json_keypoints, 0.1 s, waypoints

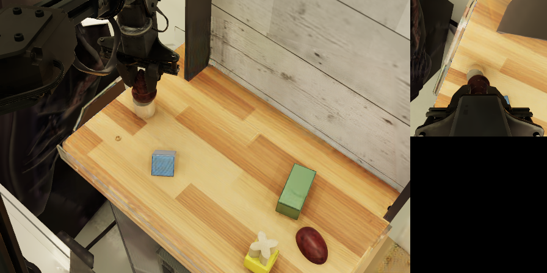R 286 170 82, 0 0 -100, 42 -91 0, 20. Camera 32 -161 587, 40 35 -84, 66 -75 0
{"arm": {"points": [286.6, 169.8, 202.2, 277.6, 188.4, 82.3, 294.5, 152.1, 82.1]}}

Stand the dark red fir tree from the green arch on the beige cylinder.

{"arm": {"points": [287.1, 175.7, 201.1, 282.6, 185.2, 81.2, 290.8, 167.0, 81.1]}}
